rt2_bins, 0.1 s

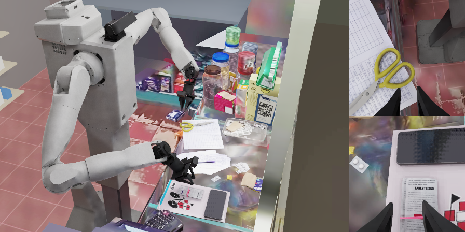R 546 -199 84, 63 18 -75, 13 -98 -12, 35. L 318 299 104, -3 -50 -87, -100 7 -1, 19. Base. Head 0 59. Camera 934 -1382 1284, -31 77 -56, 93 37 0

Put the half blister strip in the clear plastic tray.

0 131 120 132 128 127 125 153 128 128 128 128 128 128 197 128 128 128 128 128
